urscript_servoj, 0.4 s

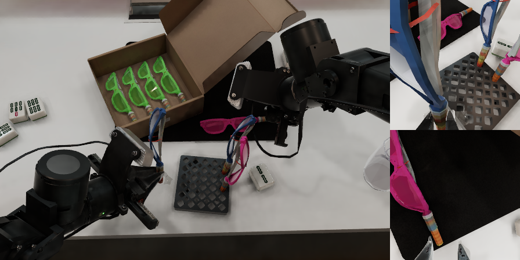R joints 20 108 78 -29 1 -60, 443 -152 85, 48 15 -87, 87 -23 44, 22. L joints -31 87 26 31 16 2, 299 68 73, 54 -67 -51, -72 -68 14, 10. Camera 72 3 603, 51 -1 -86, -1 -100 0
servoj([0.3507, 1.8884, 1.3631, -0.5071, 0.0203, -1.0408]) # right
rq_move(192) # right
servoj([-0.5440, 1.5131, 0.4474, 0.5373, 0.2726, 0.0335]) # left
rq_move(227) # left

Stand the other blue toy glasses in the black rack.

servoj([0.4261, 1.9827, 1.4605, -0.6695, 0.2315, -1.2179]) # right
rq_move(195) # right
servoj([-0.5324, 1.7755, 0.4543, 1.0016, 0.4490, 0.2320]) # left
rq_move(255) # left
